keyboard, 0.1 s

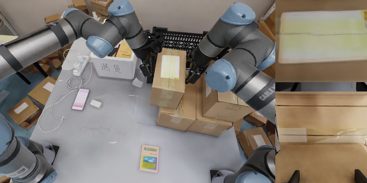R 214 551 417, -22 97 5, -19 1 -98, 87. L 76 552 449, 43 90 -8, -18 0 -98, 88. Camera 902, 0 86 52, 100 0 0

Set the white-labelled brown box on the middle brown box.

R> d5 f1 s1 L> d5 s1
